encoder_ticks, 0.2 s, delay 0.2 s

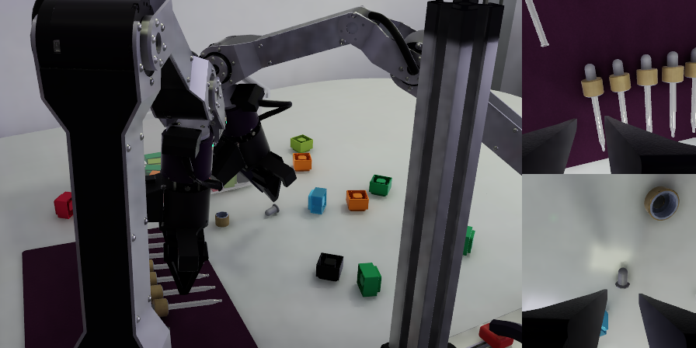R joints 40 145 124 -77 24 -61, 398 -56 50, 16 -38 -91, 97 23 7, 28. L joints -33 99 58 -51 -5 -106, 236 148 56, 2 9 -100, 95 -32 -1, 24. Camera -355 355 518, 79 -42 -46, -47 -88 0
2500,3696,3464,1177,2317,1351,28,1668,3169,2705,1467,1990,843,24

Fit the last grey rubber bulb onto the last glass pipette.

2500,3696,3464,1177,2317,1351,27,1807,3068,2606,1483,2014,1162,24
